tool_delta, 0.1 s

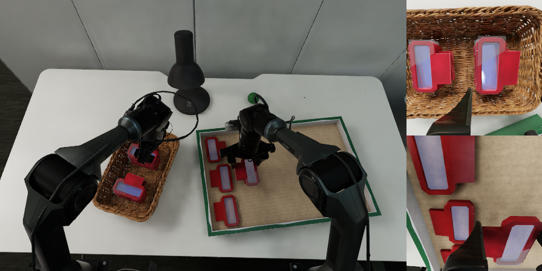R 143 812 326, 2 98 -17, 99 0 11, 70. L -149 758 360, -20 98 7, 32 0 95, 89. Camera 889, 1 89 46, 100 -1 0

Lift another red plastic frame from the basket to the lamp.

R500500500500500500489 L500497503502500500501
